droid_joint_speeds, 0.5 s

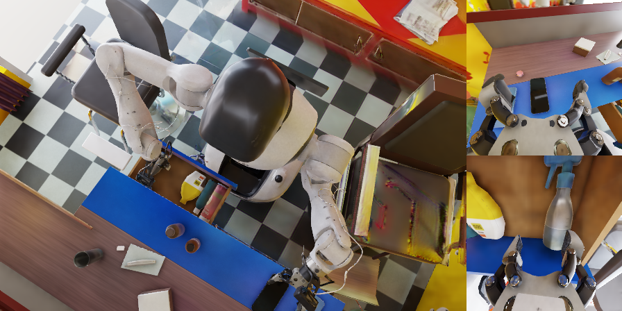R joints -142 4 115 -127 5 37 43, 261 -326 822, 14 6 -99, 4 -100 -6, 82. L joints 85 -85 -124 -128 51 -32 -63, 452 348 1082, 93 -25 -26, -25 -97 1, 120. Camera 284 68 2112, -17 -10 -98, -49 87 0

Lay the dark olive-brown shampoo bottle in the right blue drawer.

[0.04, -0.19, 0.00, -0.14, -0.23, -0.03, -0.06, 0.31, 0.00, 0.00, 0.00, 0.00, 0.00, 0.00, 0.00, 0.00]
